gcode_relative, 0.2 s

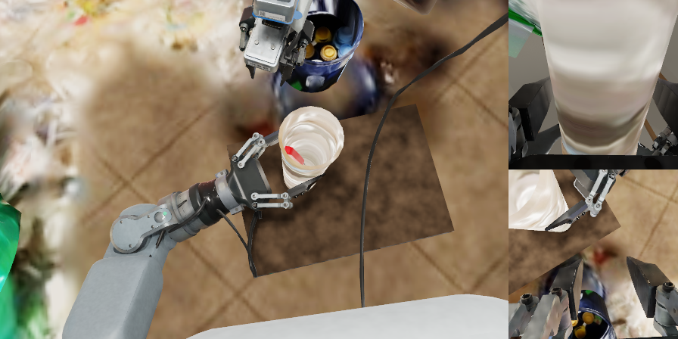R 441 -37 365, -25 13 -96, 39 92 2, 40. L 341 -87 299, 24 -91 35, 97 25 1, 75. Camera 111 26 1202, 23 -3 -97, -13 -99 0

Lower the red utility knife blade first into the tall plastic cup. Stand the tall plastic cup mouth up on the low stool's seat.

T1 G91 G1 X0.0 Y0.0 Z0.0 A0.0 B0.0 C0.0 S40.5
T2 G91 G1 X0.1 Y0.3 Z-2.6 A0.0 B0.0 C0.0 S33.8
